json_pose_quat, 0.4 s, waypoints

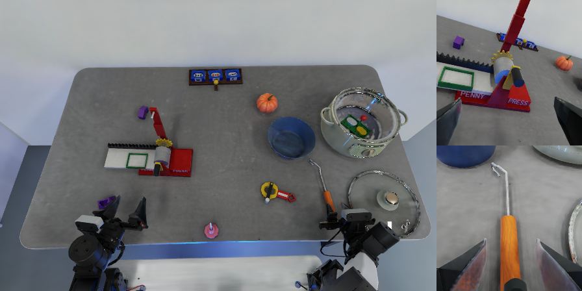R 223 -391 44, 85 6 -53, 4 -100 -4, 45. L 223 247 163, 93 -29 -23, -19 -91 37, 88. Camera -2 3 914, 47 -1 -88, -3 -100 0
{"right": {"position": [0.223, -0.391, 0.044], "rotation": [0.029, -0.875, -0.007, -0.484], "gripper": 0.045}, "left": {"position": [0.223, 0.247, 0.163], "rotation": [0.211, 0.782, 0.037, 0.585], "gripper": 0.088}}

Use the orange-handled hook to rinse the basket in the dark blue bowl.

{"right": {"position": [0.228, -0.388, 0.048], "rotation": [0.025, -0.866, -0.035, -0.498], "gripper": 0.044}}
